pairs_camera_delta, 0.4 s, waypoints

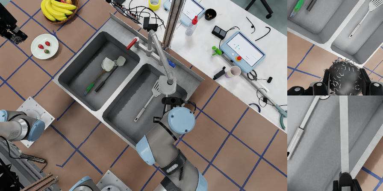R 110 127 707, 0 18 98, 100 8 -2, 21. L -414 -192 468, 43 46 78, 90 -14 -41, 40. Camera 976, -1 -18 -98

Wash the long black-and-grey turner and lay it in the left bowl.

R: position x=+9 y=+1 z=-6 rotation rx=+0.0 ry=-0.3 rz=-1.5 grip=-20 | L: position x=+0 y=+0 z=+0 rotation rx=+0.1 ry=+0.0 rz=+0.0 grip=-40
